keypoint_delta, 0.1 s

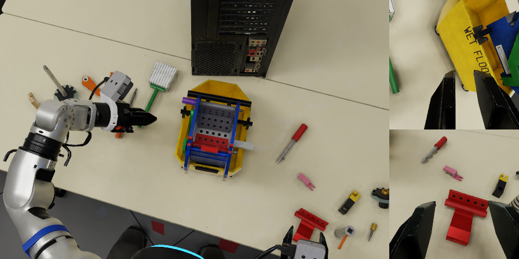R 227 862 69, 28 43 86, 96 -14 -24, 53. L -97 823 310, 78 60 18, 59 -61 -53, 18. Camera 942, 0 95 32, 100 0 0

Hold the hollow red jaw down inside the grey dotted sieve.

R482508489522508494516524471 L500500500500499500500499500
